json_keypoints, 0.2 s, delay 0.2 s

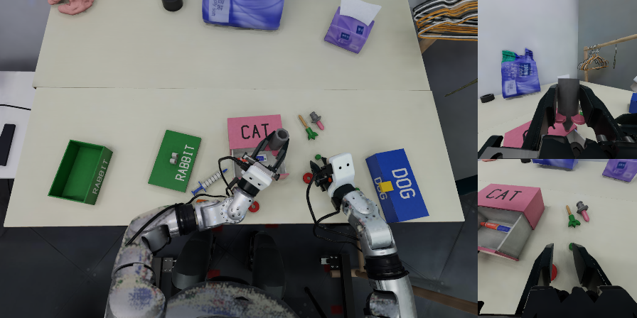R 361 -156 47, 71 41 -57, 49 -87 -3, 28. L 357 -31 164, 89 -37 28, -36 -93 -9, 30. Camera 146 34 691, 27 2 -96, 19 -98 3
{"right": {"points": [276.4, -205.6, 115.4, 349.7, -135.0, 47.5, 373.0, -176.8, 46.1]}, "left": {"points": [250.4, 13.5, 130.3, 347.9, -54.0, 161.5, 365.7, -7.6, 166.1]}}

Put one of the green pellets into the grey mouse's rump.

{"right": {"points": [289.9, -217.4, 118.8, 365.8, -149.4, 51.0, 388.3, -192.0, 50.6]}, "left": {"points": [248.9, 11.2, 131.8, 350.7, -43.8, 165.0, 358.2, -25.4, 166.8]}}
